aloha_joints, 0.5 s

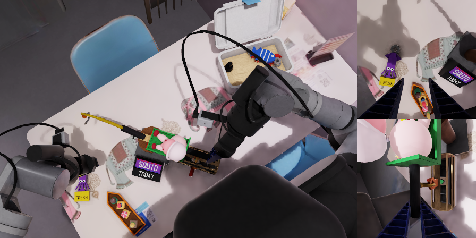R joints -9 -54 6 -135 -94 86 -74, 188 -110 207, -10 68 -72, 47 -61 -64, 18. L joints -59 69 -58 -104 81 71 54, 379 213 138, 11 -17 -98, -23 -96 14, 47. Camera 174 7 1014, 20 -13 -97, -55 -83 0
[-1.036, 1.210, -1.018, -1.820, 1.409, 1.235, 0.936, 0.46, -0.160, -0.946, 0.099, -2.354, -1.644, 1.504, -1.292, 0.18]

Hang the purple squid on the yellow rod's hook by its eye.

[-0.879, 1.158, -1.072, -1.626, 1.240, 1.075, 1.431, 0.47, -0.160, -0.946, 0.099, -2.354, -1.644, 1.504, -1.292, 0.05]
